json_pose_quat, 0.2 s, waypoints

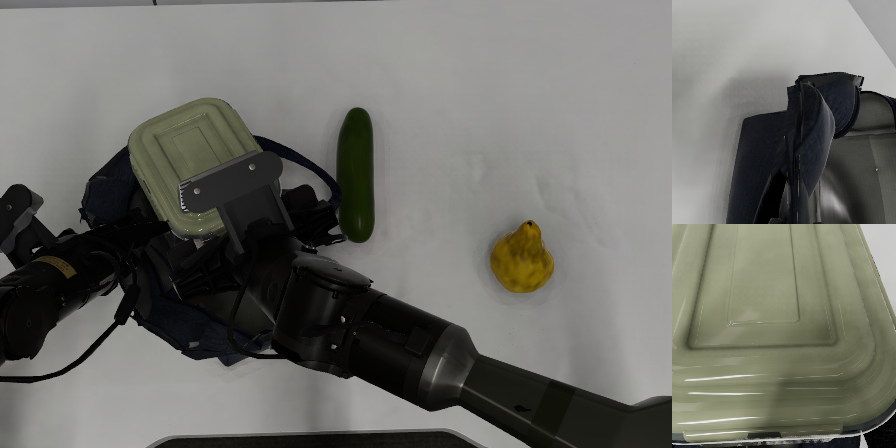R 290 70 240, 58 39 -72, 49 -87 -8, 84. L 317 188 136, 60 -26 -76, 42 -71 57, 11. Camera 11 -22 940, 37 0 -93, -1 -100 0
{"right": {"position": [0.290, 0.070, 0.240], "rotation": [0.129, -0.900, -0.220, -0.354], "gripper": 0.084}, "left": {"position": [0.317, 0.188, 0.136], "rotation": [0.235, 0.887, 0.303, 0.258], "gripper": 0.011}}

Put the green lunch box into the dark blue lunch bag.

{"right": {"position": [0.282, 0.086, 0.229], "rotation": [0.117, -0.916, -0.197, -0.330], "gripper": 0.044}, "left": {"rotation": [0.236, 0.886, 0.304, 0.258], "gripper": 0.000}}
